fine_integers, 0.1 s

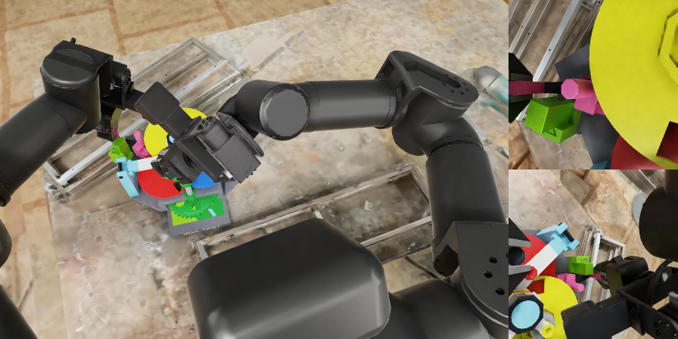R 422 70 288, 54 46 -70, 64 -77 -1, 18. L 602 172 197, 14 23 -96, -85 53 0, 12. Camera 12 44 877, 48 -18 -86, -35 -94 0
42200,7049,28764,-25137,-9120,-10441,1811,60206,17221,19692,-14120,25329,1904,1213

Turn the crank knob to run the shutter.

43118,5897,28771,-25208,-9113,-10473,0,60219,17214,19694,-14093,25339,1903,478
